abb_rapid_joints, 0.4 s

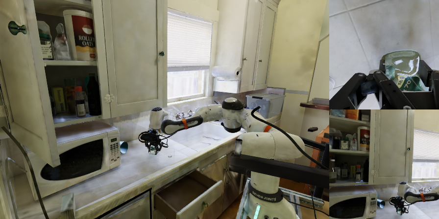R joints 115 -78 -100 -96 -90 108 110, 696 -101 33, 17 -7 -98, 96 22 15, 52. Camera 1 806 632, 53 -81 -24, -84 -55 0
MoveAbsJ [115.4,-78.4,-99.9,-96.4,-89.8,108.0,109.9], vmax, fine, tool0;
g_MoveTo 52.2;

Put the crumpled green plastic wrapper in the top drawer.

MoveAbsJ [109.4,-74.1,-96.6,-109.3,-88.4,105.4,117.9], vmax, fine, tool0;
g_MoveTo 12.5;
